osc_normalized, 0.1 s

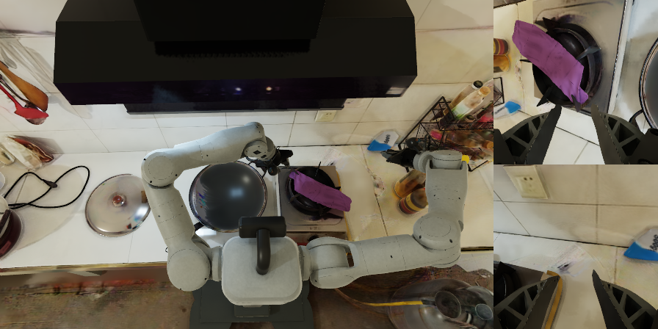R 462 -550 310, 64 30 -71, 26 -95 -17, 42. L 386 -116 308, 4 -50 -87, -8 86 -50, 38. Camera -131 46 1276, 48 -1 -87, -1 -100 1

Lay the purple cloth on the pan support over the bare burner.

[0.000, 0.000, 0.000, 0.000, 0.000, 0.000, -0.02, 0.000, 0.000, 0.000, 0.000, 0.000, 0.000, 0.05]
